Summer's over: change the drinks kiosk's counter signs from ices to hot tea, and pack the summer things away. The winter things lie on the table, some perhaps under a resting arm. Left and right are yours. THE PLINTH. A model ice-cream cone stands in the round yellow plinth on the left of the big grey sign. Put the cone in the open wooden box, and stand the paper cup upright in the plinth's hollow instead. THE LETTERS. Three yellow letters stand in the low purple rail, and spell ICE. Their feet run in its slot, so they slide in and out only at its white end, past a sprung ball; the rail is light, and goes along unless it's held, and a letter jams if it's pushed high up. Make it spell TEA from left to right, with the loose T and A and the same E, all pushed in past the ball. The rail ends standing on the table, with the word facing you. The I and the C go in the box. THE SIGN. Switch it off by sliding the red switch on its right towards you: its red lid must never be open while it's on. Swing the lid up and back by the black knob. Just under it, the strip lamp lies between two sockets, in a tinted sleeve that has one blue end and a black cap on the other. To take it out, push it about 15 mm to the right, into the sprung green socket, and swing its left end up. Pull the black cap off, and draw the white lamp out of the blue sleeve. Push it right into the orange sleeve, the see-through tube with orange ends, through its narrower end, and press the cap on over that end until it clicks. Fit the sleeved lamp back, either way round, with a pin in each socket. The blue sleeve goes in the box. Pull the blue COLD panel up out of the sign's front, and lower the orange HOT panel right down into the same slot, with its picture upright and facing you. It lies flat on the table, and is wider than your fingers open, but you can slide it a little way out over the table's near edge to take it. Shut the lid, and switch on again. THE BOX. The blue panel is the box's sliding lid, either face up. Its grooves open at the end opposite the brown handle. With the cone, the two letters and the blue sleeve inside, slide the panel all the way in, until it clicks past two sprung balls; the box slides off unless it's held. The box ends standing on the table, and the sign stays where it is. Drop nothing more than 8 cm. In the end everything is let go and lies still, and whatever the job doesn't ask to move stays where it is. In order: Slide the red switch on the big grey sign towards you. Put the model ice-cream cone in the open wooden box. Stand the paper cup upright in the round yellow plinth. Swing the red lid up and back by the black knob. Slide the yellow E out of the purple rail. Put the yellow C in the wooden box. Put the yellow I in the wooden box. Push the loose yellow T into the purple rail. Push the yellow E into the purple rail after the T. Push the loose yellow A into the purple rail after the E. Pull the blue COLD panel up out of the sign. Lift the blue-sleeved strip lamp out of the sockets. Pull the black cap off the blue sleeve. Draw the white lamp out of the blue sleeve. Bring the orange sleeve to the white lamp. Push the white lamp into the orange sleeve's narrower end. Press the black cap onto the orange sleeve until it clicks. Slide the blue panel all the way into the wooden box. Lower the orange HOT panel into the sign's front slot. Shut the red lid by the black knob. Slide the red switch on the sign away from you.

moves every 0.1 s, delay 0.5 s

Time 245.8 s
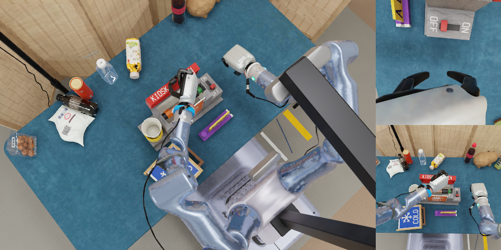C577 R545780371500600500430500572032e603683341 L487751346434557550560500580023e495679253

L516515481
L515519483
L516523482
L514521484e495524507
L512525486e495528506
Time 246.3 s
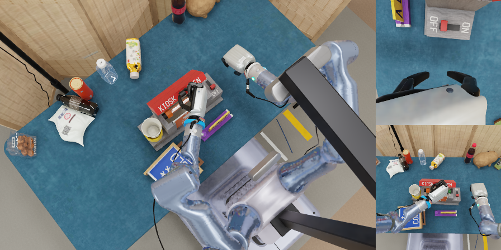C577 R545780371500600500430500572032e603683341 L496755335434557550560500580023e496680255

L511529487
L509526489
L506523493
L505526494
R488504492 L503522496
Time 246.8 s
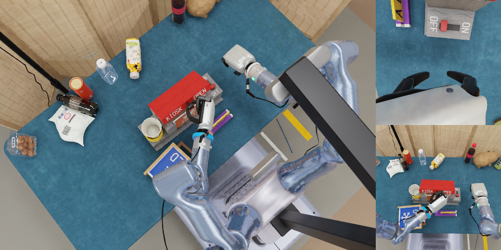C577 R545780371500600500430500572032e603683341 L503765327434557550560500580023e495690259

R477508483 L502513499
R477507483 L501506500
R478507484 L500505500500500500522
R475507483 L500505499499500500522
R476506483 L500504499499500500512
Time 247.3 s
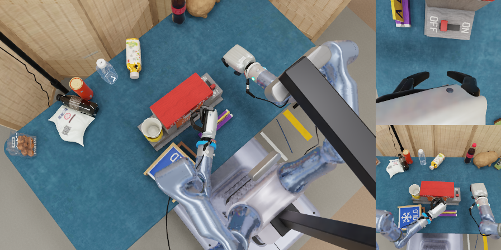C577 R544780371500600500431500572032e602684341 L507778322435558549560500580023e495705262

R482511487 L500502499499499499505
R484517489
R488525490
R495529496
R501524500 L506491495
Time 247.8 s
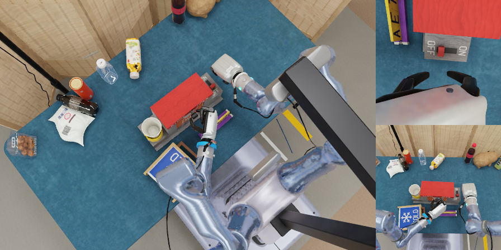C577 R533784363500600500430500572032e590690340 L507780322435557550561500580032e495708262

R502516500 L511484491
R500510500 L512482492
R501507500 L507488495
R501504501 L501489496
L497489496
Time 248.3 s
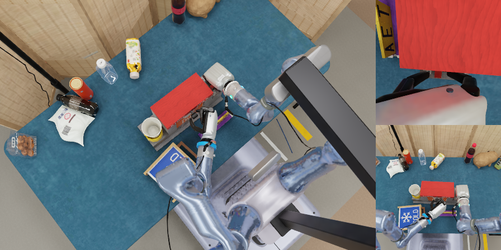C577 R527794359500600500430500572032e583700338 L507780321435558549560500580033e495708262

L496490497
L497492497
L497492497
L497492498
L497493498
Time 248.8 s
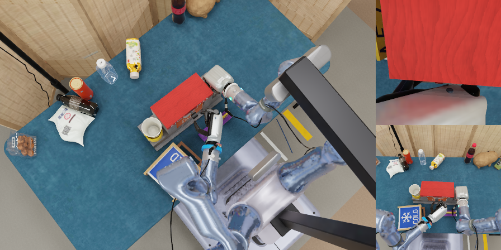C577 R527798359500600500430500572032e582704338 L511774318435558549560500580033e496703263

L498494498
L499497499
hold
hold
hold
